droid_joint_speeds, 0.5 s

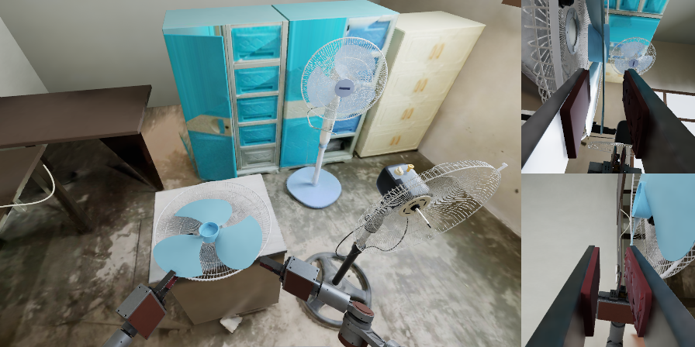R joints -93 81 56 -72 135 39 -45, 418 -9 148, 47 88 1, 1 1 -100, 15. L joints -58 -76 117 -93 -5 -28 -87, 392 284 103, 88 -47 -6, 10 5 99, 20. Torso joints 71. Base. Camera 62 3 885, 71 0 -70, -1 -100 0

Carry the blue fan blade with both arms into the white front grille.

[-0.05, -0.15, -0.06, -0.28, -0.01, -0.14, 0.13, 0.22, 0.21, 0.08, -0.06, -0.25, 0.01, 0.03, -0.01, 0.17, 0.000, 0.000, 0.000, 0.000]
